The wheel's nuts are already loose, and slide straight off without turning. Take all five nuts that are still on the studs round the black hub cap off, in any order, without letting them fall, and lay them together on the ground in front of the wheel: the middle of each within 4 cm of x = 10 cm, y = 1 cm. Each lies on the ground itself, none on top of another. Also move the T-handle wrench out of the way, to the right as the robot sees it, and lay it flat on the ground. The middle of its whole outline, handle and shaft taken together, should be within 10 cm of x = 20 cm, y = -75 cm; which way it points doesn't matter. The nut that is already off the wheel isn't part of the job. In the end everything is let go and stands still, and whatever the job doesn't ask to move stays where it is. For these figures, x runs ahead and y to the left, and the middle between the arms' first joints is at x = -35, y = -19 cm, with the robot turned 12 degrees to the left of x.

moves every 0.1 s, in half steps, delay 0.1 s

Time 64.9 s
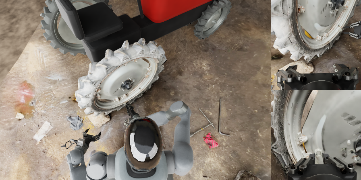C559 R483839413456541580517417552018e585749359 L427817347519560578597498478097e447780205

R510544488478506504490e498500501
R514556486472508506490e502500499
R512542491480506503490
R510544488479508502490
R513556484472510504490
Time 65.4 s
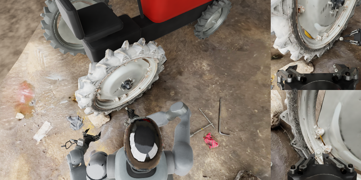C559 R485851408459556572523430568018e585751358 L427817347519560578597498478097e447780205

R511542489480508503490
R514544492480508503490
R513556484472510506490
R514544491480508503490
R514544492480508503490
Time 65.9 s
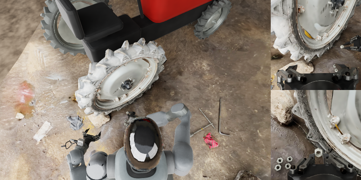C559 R488866403461570560531449580018e587754357 L427817347519560578597498478097e447780205

R512556487472510504490
R514544492478508504490
R513542495480508503490
R514558486472510504490
R514546491480508503490
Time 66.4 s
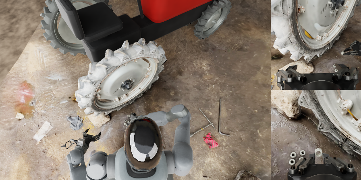C559 R490879398462582544538471588018e587758356 L427817347519560578597498478097e447780205

R510544494480508503490e504526488
R509556484472508506490
R517546494480508503490
R517546500484508502490
R509552490478508504490
